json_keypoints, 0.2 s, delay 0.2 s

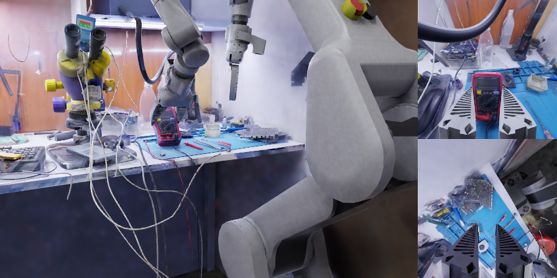R 473 -147 161, -1 10 -99, -82 57 7, 49. L 517 90 85, 72 -4 -70, -5 -100 0, 78. Camera -643 540 288, 86 -46 -21, -47 -88 1
{"right": {"points": [474.8, -159.4, 280.0, 501.2, -167.1, 158.2, 444.9, -127.8, 162.9]}, "left": {"points": [430.6, 93.8, 168.0, 514.2, 40.5, 84.5, 519.1, 138.6, 84.5]}}

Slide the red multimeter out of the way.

{"right": {"points": [474.9, -159.2, 279.9, 501.8, -167.3, 158.1, 444.5, -127.4, 162.9]}, "left": {"points": [430.5, 93.8, 168.0, 513.3, 23.3, 84.6, 520.0, 155.5, 84.5]}}
